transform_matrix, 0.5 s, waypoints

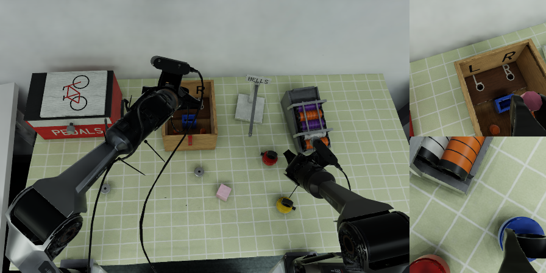R 263 -346 51, 24 -37 -90, -85 -52 -1, 30. L 433 11 230, 63 -21 -75, -32 -95 -1, 15. Camera -1 -7 909, 41 -6 -91, -5 -100 4
right matrix: 0.465 -0.852 0.243 0.263 -0.768 -0.524 -0.369 -0.346 0.441 -0.015 -0.897 0.051; gripper: 0.030
left matrix: 0.705 -0.317 0.634 0.433 -0.240 -0.948 -0.207 0.011 0.667 -0.006 -0.745 0.230; gripper: 0.015

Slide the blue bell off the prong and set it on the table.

right matrix: 0.466 -0.856 0.223 0.259 -0.768 -0.516 -0.379 -0.347 0.440 0.005 -0.898 0.050; gripper: 0.053
left matrix: 0.706 -0.317 0.634 0.434 -0.240 -0.949 -0.206 0.011 0.667 -0.007 -0.745 0.230; gripper: 0.000
